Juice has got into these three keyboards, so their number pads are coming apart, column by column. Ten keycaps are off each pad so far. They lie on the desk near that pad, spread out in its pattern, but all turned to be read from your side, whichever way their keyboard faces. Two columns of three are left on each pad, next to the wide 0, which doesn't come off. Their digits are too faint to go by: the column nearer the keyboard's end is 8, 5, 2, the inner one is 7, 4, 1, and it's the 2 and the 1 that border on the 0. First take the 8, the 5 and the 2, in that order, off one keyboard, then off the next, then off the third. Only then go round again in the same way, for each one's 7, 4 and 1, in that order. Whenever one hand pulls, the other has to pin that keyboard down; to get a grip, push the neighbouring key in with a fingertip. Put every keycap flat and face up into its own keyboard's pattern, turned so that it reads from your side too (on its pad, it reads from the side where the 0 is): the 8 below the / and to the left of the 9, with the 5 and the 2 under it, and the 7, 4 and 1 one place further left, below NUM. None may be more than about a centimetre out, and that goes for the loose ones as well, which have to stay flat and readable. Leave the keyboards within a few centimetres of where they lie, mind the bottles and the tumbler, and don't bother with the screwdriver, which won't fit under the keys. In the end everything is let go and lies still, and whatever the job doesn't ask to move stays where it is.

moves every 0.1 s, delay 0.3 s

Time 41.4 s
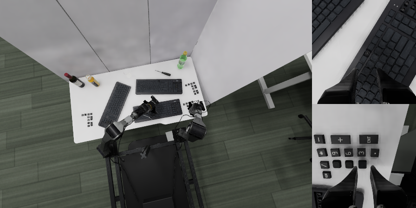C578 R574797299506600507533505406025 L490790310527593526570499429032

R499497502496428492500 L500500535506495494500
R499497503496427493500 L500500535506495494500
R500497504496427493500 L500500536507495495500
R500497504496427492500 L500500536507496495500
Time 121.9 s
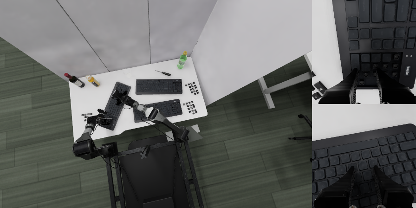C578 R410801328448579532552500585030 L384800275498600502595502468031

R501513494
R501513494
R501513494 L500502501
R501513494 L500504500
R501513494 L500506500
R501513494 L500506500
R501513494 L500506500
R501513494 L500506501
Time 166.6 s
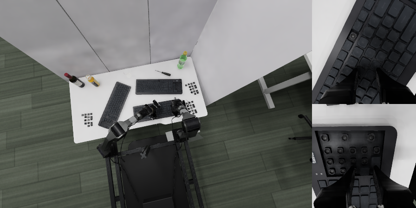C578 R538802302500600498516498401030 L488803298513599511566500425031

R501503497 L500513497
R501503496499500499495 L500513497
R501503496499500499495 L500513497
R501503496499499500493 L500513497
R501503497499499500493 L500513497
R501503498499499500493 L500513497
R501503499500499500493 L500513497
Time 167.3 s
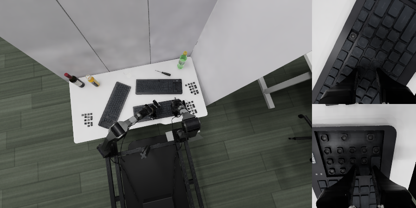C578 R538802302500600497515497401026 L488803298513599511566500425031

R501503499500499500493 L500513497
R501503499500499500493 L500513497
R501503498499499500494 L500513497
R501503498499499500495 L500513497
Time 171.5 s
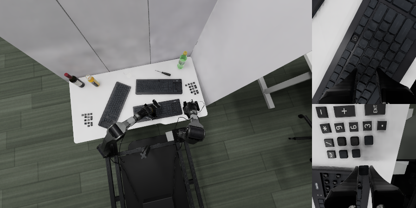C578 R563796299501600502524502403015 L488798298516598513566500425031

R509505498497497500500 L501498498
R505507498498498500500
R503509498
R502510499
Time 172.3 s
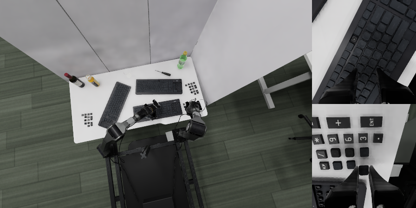C578 R568800299500600497527497404015 L489796298517598514565499424031

R501505496
R500505496
R500505496
R500503497
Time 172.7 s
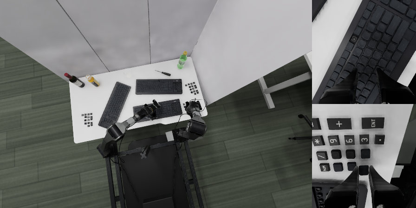C578 R568801299500600498527498404015 L489796298517598514565499424031

R500502499
hold
hold
hold
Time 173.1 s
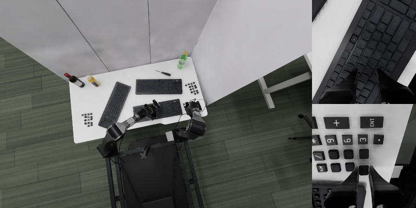C578 R568802298501600497528497404015 L489796298517598514565499424031

hold
R500502499
R500504499
R500505499
R500505500
R501504500
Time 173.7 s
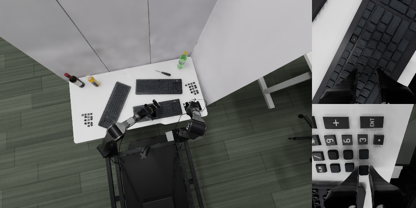C578 R568802298500600497528497404015 L489796298517598514565499424031

R501504501
R500503501
R500502500
R500501500500500500514 L501494508503498497500
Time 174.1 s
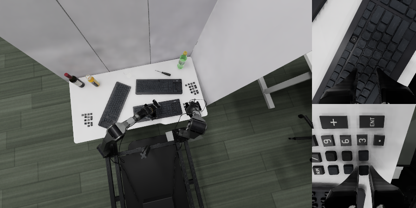C578 R568804298500600497528497404015 L489796298517598514565499424031

L501489517505497495500
R500493500503500499496 L502486525507496493500
R500486500507500497493 L501486530508495492500
R500478501511500495500 L502488534508494492500
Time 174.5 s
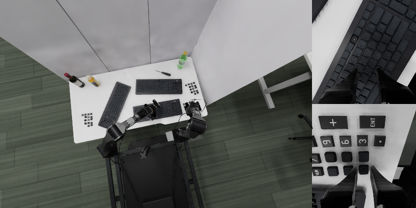C578 R568804298500600497529497404024 L489795298518597514565499424031

R500472502514500494500 L503489536508494492500
R500480502509477494511 L503491537508494492500
R500489501503454494511 L503495537508495492500
R499496501498436492505 L503499536508495493500
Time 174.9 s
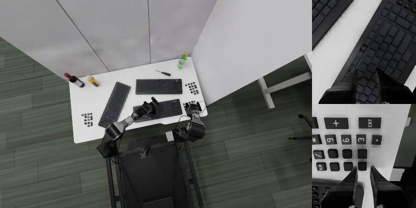C578 R568799297505600506529504404020 L490791307524594522569499428031

R499497501497430491500 L502500536508495493500
R500497502496429491500 L503501536508495494500
R500497503496428491500 L502500537508495494500
R500497503497428491500 L502501537507495494500
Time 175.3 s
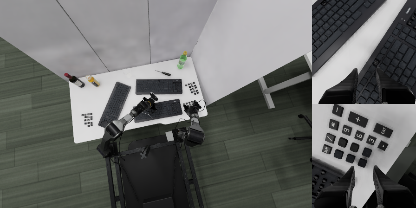C578 R566797296506599510571503429030 L490789316529591529572499431031

R500497503497428491500 L502501537508495494500
R496489513500444493500 L502502536508495494500
R492481524502460495500 L501502536508495493500
R488478534502471497500 L501502537508496493500
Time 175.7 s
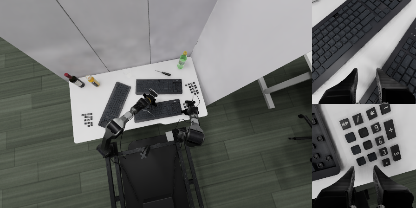C578 R564797293506599509599493513030 L491790327534586538575499434031

R485478538501475499500 L501502537508496494500
R483484538498477500500 L502504536508496494500
R482488538496477501500 L502506535508496494500
R481491538495478501500 L501508533507496495500
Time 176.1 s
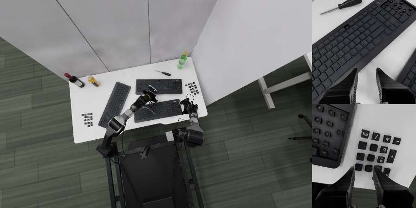C578 R562792301506599513584488553030 L492790336537581545578499437031

R480492538495479501500 L501509531505497496500
R480494538496480501500 L500509527504497497500
R480494538496481501500 L500510524504498498500
R480495538496481501500 L499510521503498498500
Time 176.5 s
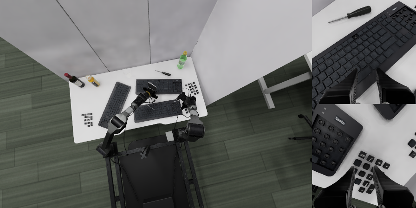C578 R558790311504600509569491572030 L493793345539577550580499440031

R479495538496482501500 L500509519503498498500
R479496538497482501500 L499508517503498498500
R479496538497483501500 L499507516503498498500
R479496537498483501500 L499509512
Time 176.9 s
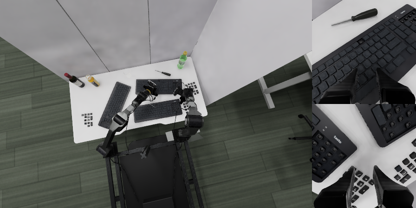C578 R554789323502600505551495586030 L493796351539575553581499441031

R479497537498483501500 L499511510501499499500
R479498536498483502500 L498511508
R478499536498484502500 L498511507
R479502533498485502500 L497511506501499500500
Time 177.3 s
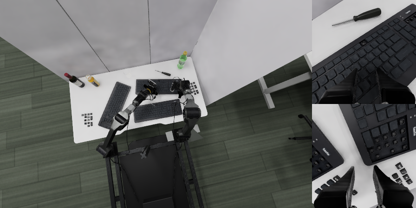C578 R549790335502600502533497594030 L494799353539575554581499442031

R481504529498487502500 L498510505501499500500
R485502519498491502500 L498507505
R487503515498492502500 L498508505
R488503513498493501500 L497510504500499500500
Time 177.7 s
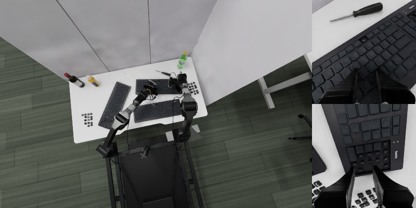C578 R544793348502600500514500599030 L493802354539575553582499442031

R489501511499495501500 L497510503
R489501509499496502500 L497511503
R490500509499496502500 L496513503
R490499509499496502500 L496513503499499501500
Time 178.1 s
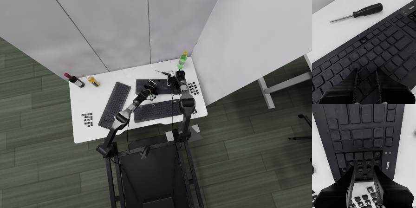C578 R543795352502600498506502600030 L494802354539575554582499442031

R491498506500497502500 L496513502
R492499503 L496514502
R493500501 L495515501
R493502502 L495516500
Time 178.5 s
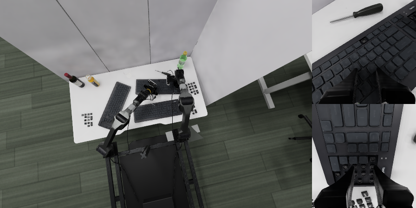C578 R542797355502600496502504600030 L494802354539575554582499442031

R493503502 L495516500
R493502501 L495516500
R493500500 L495516500
R493499500 L495516500
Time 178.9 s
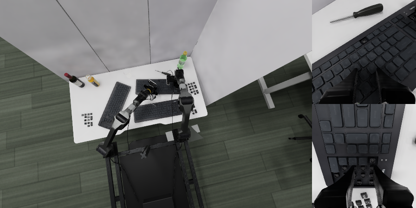C578 R542798355502600496501504600030 L494802354539575554582499442031

R493498501 L495515500
R493497501 L495514499498500502500
R493497501 L496513498498500503500
R494497501 L497512497498500503500
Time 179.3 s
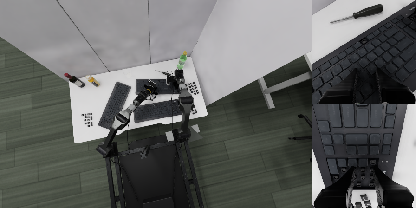C578 R542799355501600496501504600030 L494803355540574555582499442031

R496497501 L497511497497500502500
R498497501 L497511497497500502500
R500498501 L497511497497500502500
R500498501 L497510497497500502500
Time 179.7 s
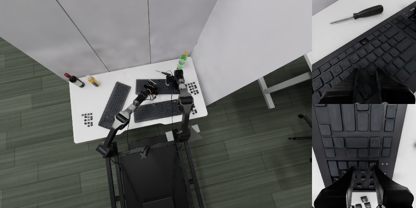C578 R540799355500600495501505600030 L494803355540573555582499442031

R500498501 L496510497497500502500
R500498501 L497510497498500502500
R500498501 L496510497498500502500
R500498501 L497510497497500502500
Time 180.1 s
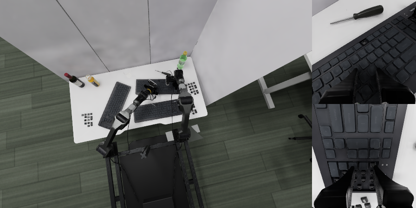C578 R540799355500600496501504600030 L494803355540573555582499442031

L497510497498500502500
L497510497498500502500
L497509497
L497509497498500502500
R500501501 L497510497498500502500
R500503500 L497509497498500502500
R500505500 L497509497498500502500
R500507500 L497509497498500502500
R501508499 L497509497498500502500
R501510498 L497510497498500502500
R501512496 L497510497498500502500
R501513494 L497509497498500502500
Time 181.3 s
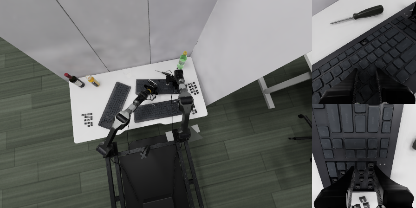C578 R540799356500600497501503600030 L494803355540573555582499442031

R501514493497499499500 L497509497498500502500
R501514493497499499500 L497510497498500502500
R501512493 L497510497498500502500
R501510494 L497510497498500502500
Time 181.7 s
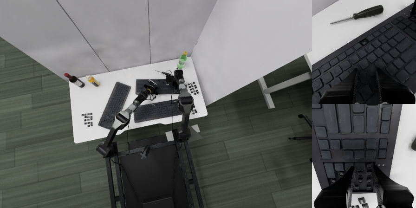C578 R540800356500600498501502600030 L494803355540573555582499442031

R501509494 L497509497498500502500
R501508495 L497509497498500502500
R502509495497500499495 L497509497498500502500
R502507495498500499495 L497510497498500502500
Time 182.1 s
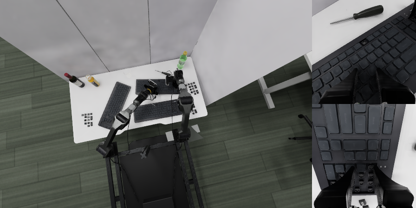C578 R539801355500600498501502600030 L494803355540573555582499442031

R501505496498500500493 L497509497498500502500
R501504497499500500493 L497509497498500502500
R501503498499500500493 L497510497498500502500
R501503499499500500493 L497509497498500502500
R501503499499500500493 L497510497498500502500
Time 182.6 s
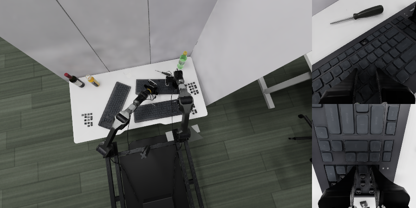C578 R539802355500600497501503600021 L494803355540573555582499442031

R501503499500500500493 L497510497498500502500
R501503500500500500494 L497509497498500502500
R501502500500500500495 L497509497498500502500
R501502500500500500495 L497510497498500502500
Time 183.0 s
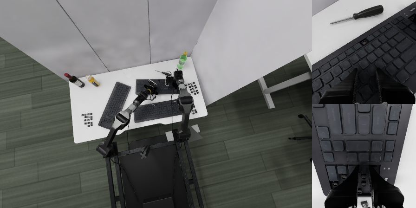C578 R539802354500600496500504600014 L494803355540573555582499442031

R500495501501500500507 L497510497498500502500
R500487501 L497510497498500502500
R500484501502500500500 L497510497498500502500
R500481501503500500500 L497510497498500502500
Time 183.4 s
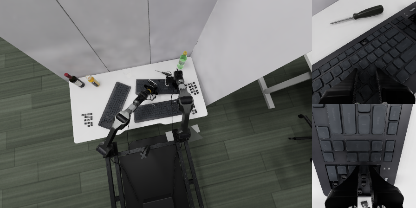C578 R539802354500600496500504600014 L494803355540573555582499442031

R500481502503500500500 L497509497498500502500
R501482502503500500500 L497510497498500502500
R501482502 L497510497498500502500
R500482502 L497509497498500502500
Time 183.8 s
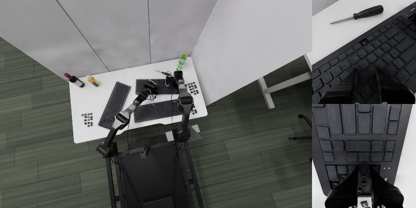C578 R539802354500600497500503600014 L494803355540573555582499442031

R500482502 L497509497498500502500
R501482502 L497510497498500502500
R501484502 L497510497498500502500
R500485502 L497510497498500502500
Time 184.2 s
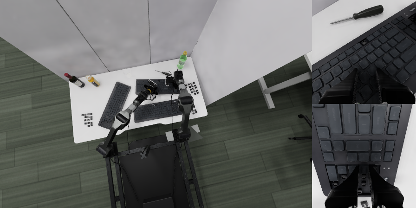C578 R539802354500600497500503600014 L494803355540573555582499442031

R500492502 L497509497498500502500
R500502501 L497509497498500502500
R500505501 L497510497498500502500
R500505501 L497510497498500502500
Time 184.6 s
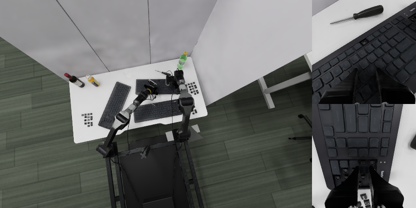C578 R540796355500600500500500600014 L494803355540573555582499442031

R500504501 L497510497498500502500
R500504500 L497509497498500502500
R500502500 L497509497498500502500
L497510497498500502500
L497509497498500502500
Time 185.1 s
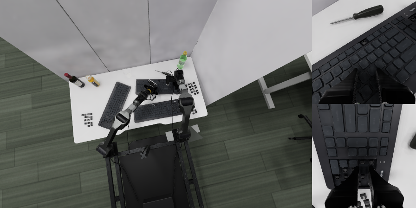C578 R540797355500600499500501600014 L494803355540573555582499442031

R512498498500497500500 L497509497498500502500
R525495495501494499500 L497510497498500502500
R535495493500491499500 L497510497498500502500
R540495492500491499500 L497509497498500502500
R540496492500490499500 L497509497498500502500
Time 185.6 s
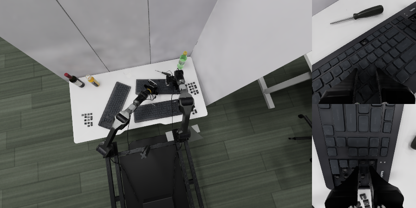C578 R542797354500600498497502600014 L494803355540573555582499442031

R539498491500490499500 L497510497498500502500
R537500491500490499500 L497509497498500502500
R534501492500491499500 L497509497498500502500
R525501494500494500500 L497510497498500502500
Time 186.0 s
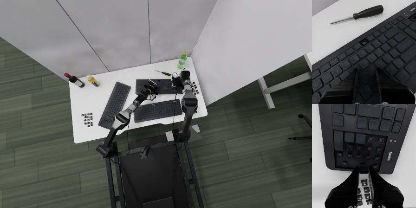C578 R554796352501600498488502599014 L494803355540573555582499442031

R520503495499494500500 L497510497498500502500
R517504495499495500500 L497509497498500502500
R515506495499495500500 L497509497498500502500
R513507496499496500500 L497510497498500502500
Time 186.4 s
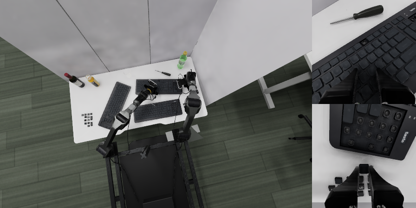C578 R565797350501600497479503598014 L494803355540573555582499442031

R511507496499497500500 L497509497498500502500
R508506496 L497509497498500502500
R505507496 L497510497498500502500
R502510497 L497509497498500502500
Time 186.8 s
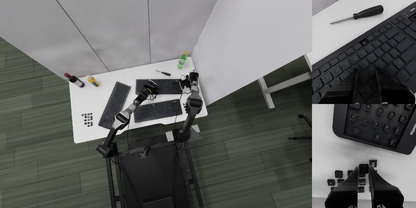C578 R570798349501600497473503596014 L494803355540573555582499442031

R501512497 L497510497498500502500
R501511497 L497510497498500502500
R501508496 L497509497498500502500
R501505497 L497510497498500502500
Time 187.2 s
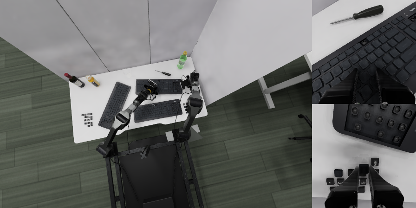C578 R571799349501600497473503596014 L494803355540573555582499442031

R501503497 L497510497498500502500
R501503497 L497510497498500502500
R501503497 L497510497498500502500
R501503497 L497509497498500502500
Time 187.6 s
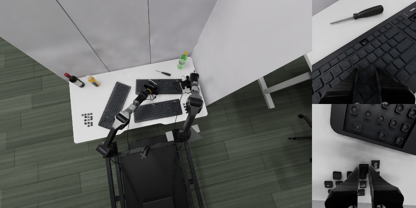C578 R571801349501600497472503596014 L494803355540573555582499442031

R500502497 L497509497498500502500
R500502498 L497510497498500502500
L497509497498500502500
L497510497498500502500
L497510497498500502500
L497510497498500502500
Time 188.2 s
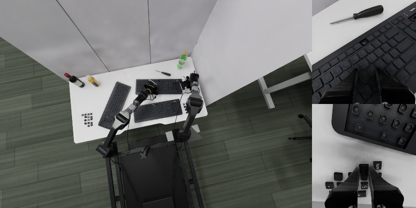C578 R571802348501600496473504596014 L494803355540573555582499442031

L497509497498500502500
R500502500 L497510497498500502500
R501504501 L497510497498500502500
R501505501 L497509497498500502500
R500505501 L497509497498500502500
R500504501 L497510497498500502500
R500504501 L497510497498500502500
R500503500 L497509497498500502500
R500502500 L497509497498500502500
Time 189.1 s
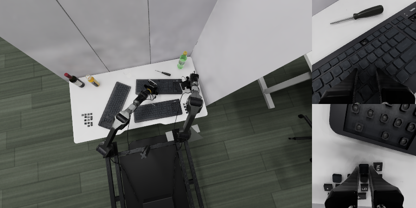C578 R571804349501600496473504596014 L494803355540573555582499442031

R500501500500500500514 L497510497498500502500
L497509497498500502500
R500501500500500500496 L497510497498500502500
R500500500500500500493 L497509497498500502500
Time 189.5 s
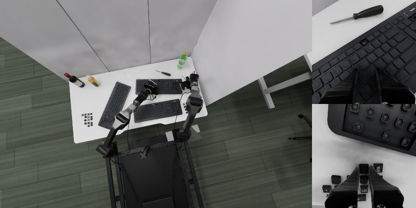C578 R571804349501600496473504596017 L494803355540573555582499442031

L497509497498500502500
L497509497498500502500
L497510497498500502500
L497509497498500502500
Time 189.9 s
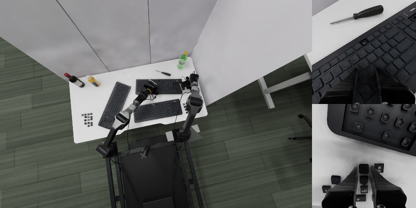C578 R571805349501600496473504596019 L494803355540573555582499442031

R500493500 L497510497498500502500
R500486500502500500500 L497509497498500502500
R489480501503503500500 L497509497498500502500
R478475501503507500500 L497510497498500502500
R467477501502510501512 L497510497498500502500
R460481500501511501512 L497510497498500502500
R458486499499511502506 L497510497498500502500
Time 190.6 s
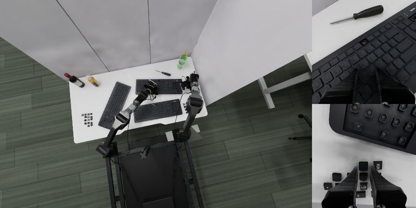C578 R571802349502600499474502596019 L494803355540573555582499442031

R458490499498511502500 L497509497498500502500
R459493499498511502500 L497510497498500502500
R462493501499510501500 L497510497498500502500
R471494502499508501500 L497510497498500502500
